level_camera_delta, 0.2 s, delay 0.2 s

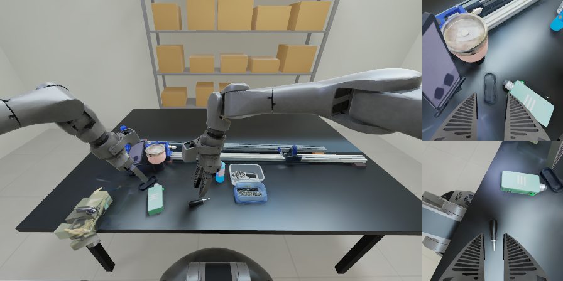R -45 511 439, -24 97 -11, -42 0 91, 40. L -297 517 516, 21 94 27, 79 0 -62, 62. Base. Camera 596, 0 55 84, 100 0 0

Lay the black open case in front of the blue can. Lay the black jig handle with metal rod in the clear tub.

R495505497499499500502 L492502498500498500502 B500500500
